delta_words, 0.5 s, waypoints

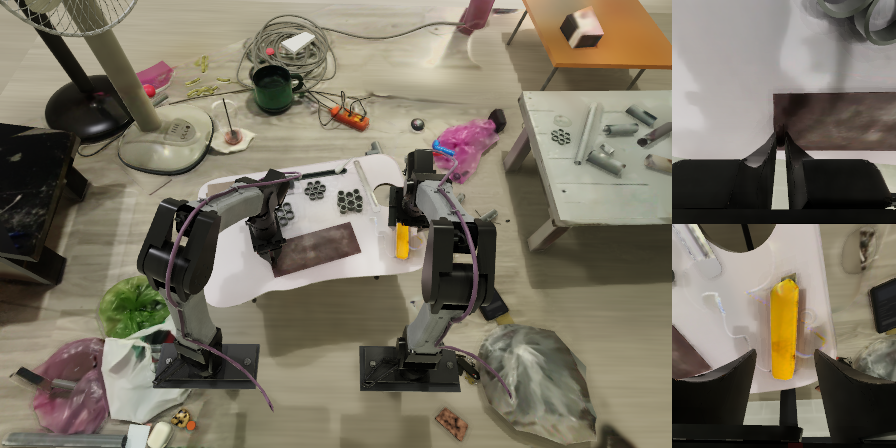R 205 866 480, 3 95 32, 100 -1 -8, 63. L -146 901 399, -1 100 -2, 96 2 29, 9. Camera 915, 2 87 49, 100 -2 0

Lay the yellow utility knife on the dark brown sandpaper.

R left 1 down 17 away 3 tipleft 1 close 1 L left 36 up 38 near 5 tipaway 0 close 5
